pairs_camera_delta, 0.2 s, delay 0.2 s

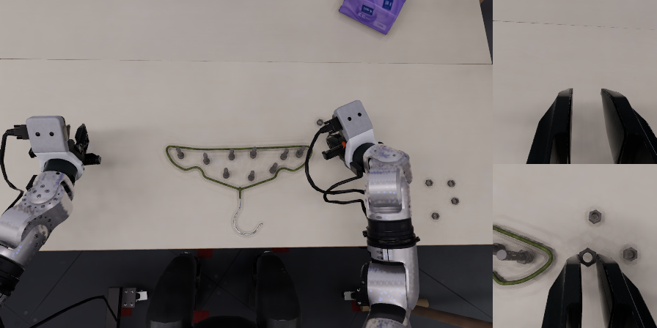R 169 -48 715, -29 -32 90, 91 -40 15, 12. L -307 -62 659, -11 -70 71, 99 -8 7, 22. Camera 719, 5 -25 -97

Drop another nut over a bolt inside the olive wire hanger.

R: position x=-31 y=+21 z=-53 rotation rx=+8.6 ry=-6.6 rz=-3.6 grip=-12 | L: position x=-1 y=-7 z=-8 rotation rx=+1.9 ry=+0.2 rz=-0.2 grip=+1
